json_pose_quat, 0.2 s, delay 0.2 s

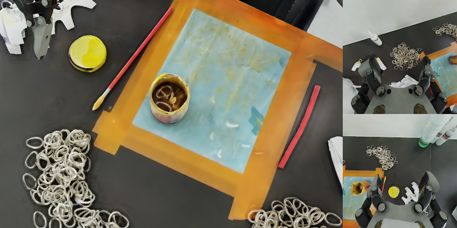R 452 -245 184, 77 11 -63, 13 -99 -1, 105. L 449 331 215, 76 -20 -62, -23 -97 3, 104. Camera 538 39 643, -24 -10 -96, -51 86 4
{"right": {"position": [0.452, -0.245, 0.184], "rotation": [0.031, -0.902, -0.058, -0.427], "gripper": 0.105}, "left": {"position": [0.449, 0.331, 0.215], "rotation": [0.063, 0.895, -0.098, 0.431], "gripper": 0.104}}

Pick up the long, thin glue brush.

{"right": {"position": [0.448, -0.242, 0.168], "rotation": [0.030, -0.925, -0.046, -0.376], "gripper": 0.086}, "left": {"position": [0.424, 0.298, 0.183], "rotation": [0.056, 0.933, -0.080, 0.346], "gripper": 0.083}}
